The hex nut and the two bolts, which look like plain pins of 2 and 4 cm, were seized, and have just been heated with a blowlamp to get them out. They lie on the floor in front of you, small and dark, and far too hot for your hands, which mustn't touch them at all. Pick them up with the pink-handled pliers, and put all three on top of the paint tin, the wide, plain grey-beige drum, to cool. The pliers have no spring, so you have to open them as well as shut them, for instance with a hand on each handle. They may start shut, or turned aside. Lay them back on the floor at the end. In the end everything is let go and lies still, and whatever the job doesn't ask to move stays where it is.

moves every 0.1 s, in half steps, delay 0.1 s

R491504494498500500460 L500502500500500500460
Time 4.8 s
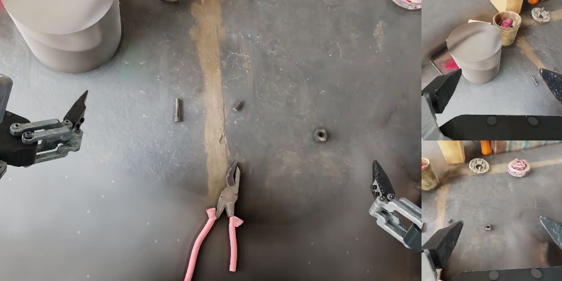C575 R582619271507561579600498493101e582559122 L475617292527558577595500467101e427562148

R481508488498500502460 L500502500498500500460
R453520473493498506460 L502506498494502501460e471498518
R434528461488496509460 L504506499493502504460e463498526
R407540446477494517472e501496494 L506508499487504507471
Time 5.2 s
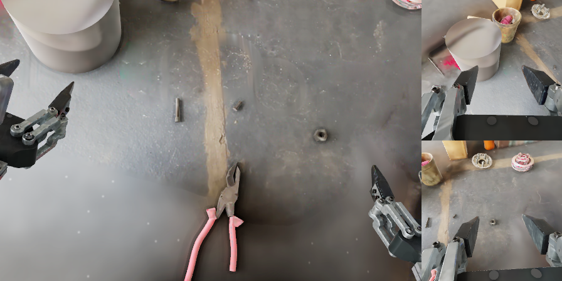C575 R576622267505564577600500493054e581558121 L474618291526561575594499467055e424562151

R395550436468492521484e507500503 L513510495481506506484
R388560436462488524500 L510510500475508509500
R391566439461488527500 L512512499470508512500e313440691
R407582446473488516500e594498558 L505520495464512522500e318408743
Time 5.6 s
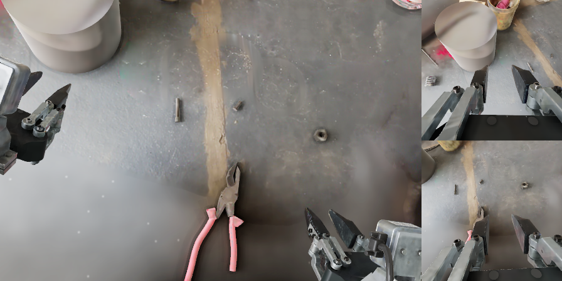C575 R554634254488580559599517497032e582559122 L477621290526572564594497465033e412560165

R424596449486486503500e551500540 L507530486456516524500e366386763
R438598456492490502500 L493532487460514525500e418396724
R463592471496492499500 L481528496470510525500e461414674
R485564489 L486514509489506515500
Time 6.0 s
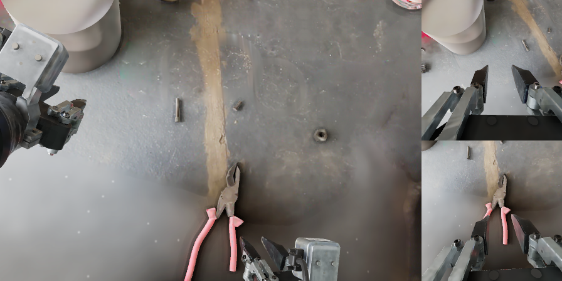C575 R540651245480584550598521503032e592559130 L480625287522588541591497458033e390546203

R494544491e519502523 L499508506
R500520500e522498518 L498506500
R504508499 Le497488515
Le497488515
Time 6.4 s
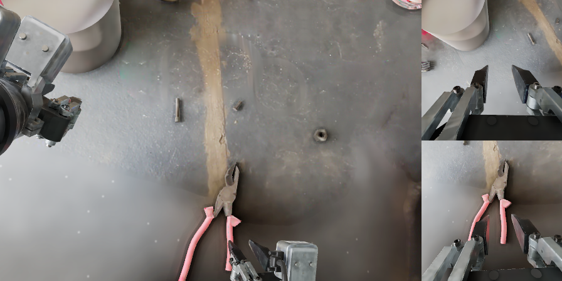C575 R538659244480585549598521503032e594560134 L479627288519590538590499457033e389541212

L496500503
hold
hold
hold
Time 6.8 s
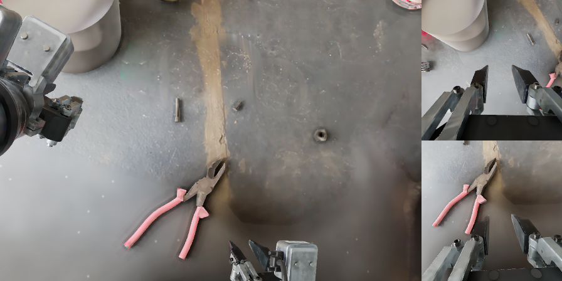C575 R538659244480585549598521504032e594560134 L479627288519590538590499457033e389540214

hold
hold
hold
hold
